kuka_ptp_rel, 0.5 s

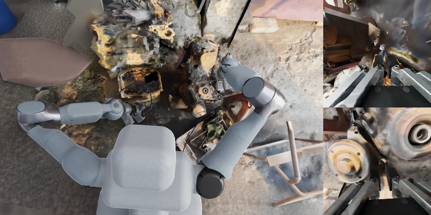R joints -126 -60 47 76 -46 31 5, 607 -324 346, 26 9 -96, -25 97 2, 12. L joints -19 -33 87 -117 23 10 24, 417 62 307, 37 -50 -78, -37 69 -62, 6. Camera -49 -39 1575, 35 1 -94, 6 -100 1

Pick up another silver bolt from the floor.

R: PTP_REL {A1 -0.24, A2 0.33, A3 0.31, A4 -0.45, A5 38.32, A6 -2.77, A7 -19.67}
R: GRIP(0.0)
L: PTP_REL {A1 17.33, A2 -2.56, A3 -17.39, A4 -1.00, A5 -32.16, A6 8.46, A7 -22.23}
L: GRIP(0.0)
